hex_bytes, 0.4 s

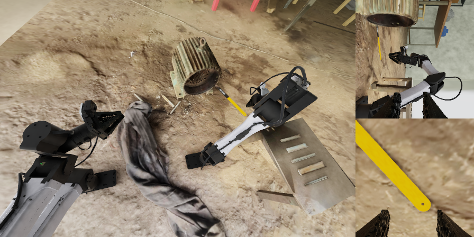R 505 580 385, -15 97 19, 97 18 -15, 46. L -170 405 197, 81 1 59, 0 -100 1, 23. Camera 651, 9 90 44, 99 -10 0

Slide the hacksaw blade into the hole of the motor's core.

7687F580C8A18653C2819800800800800800800C28
